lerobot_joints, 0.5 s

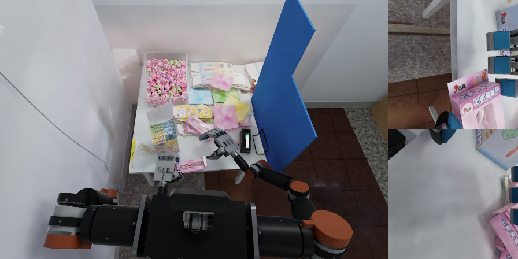R joints 145 -81 -12 50 -90 -40 5, 488 -55 85, -13 43 -89, -99 -12 9, 97, tips -100 -48 145, -136 -164 143, -106 -178 142, -81 -199 138. L joints -96 -92 -10 76 -93 78 -112, 358 117 68, 11 -22 -97, 86 50 -1, 55, tips -100 57 140, -114 138 143, -77 138 136, -47 148 130. Camera -85 13 1311, 50 2 -86, 6 -100 2
{"right_j1.pos": 145.2, "right_j2.pos": -81.5, "right_j3.pos": -11.7, "right_j4.pos": 50.1, "right_j5.pos": -90.0, "right_j6.pos": -39.6, "right_j7.pos": 5.1, "right_grip.pos": 68, "right_thumb_x.pos": -99.8, "right_thumb_y.pos": -48.1, "right_thumb_z.pos": 145.1, "right_index_x.pos": -136.4, "right_index_y.pos": -164.2, "right_index_z.pos": 143.4, "right_middle_x.pos": -106.0, "right_middle_y.pos": -178.0, "right_middle_z.pos": 141.6, "right_ring_x.pos": -80.6, "right_ring_y.pos": -199.0, "right_ring_z.pos": 138.3, "left_j1.pos": -96.5, "left_j2.pos": -92.0, "left_j3.pos": -10.4, "left_j4.pos": 75.8, "left_j5.pos": -93.1, "left_j6.pos": 78.0, "left_j7.pos": -112.2, "left_grip.pos": 38, "left_thumb_x.pos": -100.4, "left_thumb_y.pos": 57.2, "left_thumb_z.pos": 140.2, "left_index_x.pos": -113.7, "left_index_y.pos": 138.4, "left_index_z.pos": 142.8, "left_middle_x.pos": -76.7, "left_middle_y.pos": 138.0, "left_middle_z.pos": 136.5, "left_ring_x.pos": -47.0, "left_ring_y.pos": 148.3, "left_ring_z.pos": 130.5}

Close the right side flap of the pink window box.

{"right_j1.pos": 145.2, "right_j2.pos": -82.1, "right_j3.pos": -11.7, "right_j4.pos": 49.7, "right_j5.pos": -89.8, "right_j6.pos": -39.5, "right_j7.pos": 4.9, "right_grip.pos": 71, "right_thumb_x.pos": -99.9, "right_thumb_y.pos": -48.5, "right_thumb_z.pos": 145.0, "right_index_x.pos": -136.4, "right_index_y.pos": -164.2, "right_index_z.pos": 143.4, "right_middle_x.pos": -106.0, "right_middle_y.pos": -177.9, "right_middle_z.pos": 141.6, "right_ring_x.pos": -80.6, "right_ring_y.pos": -198.9, "right_ring_z.pos": 138.3, "left_j1.pos": -96.5, "left_j2.pos": -92.0, "left_j3.pos": -10.4, "left_j4.pos": 75.8, "left_j5.pos": -93.1, "left_j6.pos": 78.0, "left_j7.pos": -112.2, "left_grip.pos": 37, "left_thumb_x.pos": -100.7, "left_thumb_y.pos": 56.8, "left_thumb_z.pos": 140.4, "left_index_x.pos": -114.1, "left_index_y.pos": 139.1, "left_index_z.pos": 142.9, "left_middle_x.pos": -76.6, "left_middle_y.pos": 138.0, "left_middle_z.pos": 136.5, "left_ring_x.pos": -47.0, "left_ring_y.pos": 148.2, "left_ring_z.pos": 130.4}
